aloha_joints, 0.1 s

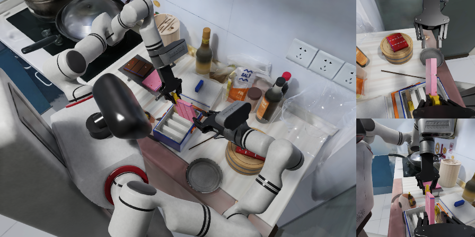R joints 47 85 -84 -77 -70 -96 120, 308 -27 244, -16 85 -50, 98 19 1, 34. L joints -48 -75 81 109 83 105 195, 287 103 209, 8 -50 -86, -98 -17 0, 19. Camera 9 -397 978, 27 46 -84, 86 -50 0
[-0.829, -1.313, 1.412, 1.898, 1.456, 1.837, 3.408, 0.29, 0.828, 1.490, -1.459, -1.340, -1.227, -1.683, 2.089, 0.54]

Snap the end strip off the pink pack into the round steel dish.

[-0.829, -1.312, 1.412, 1.898, 1.456, 1.837, 3.408, 0.00, 0.821, 1.482, -1.470, -1.340, -1.224, -1.670, 2.094, 0.52]
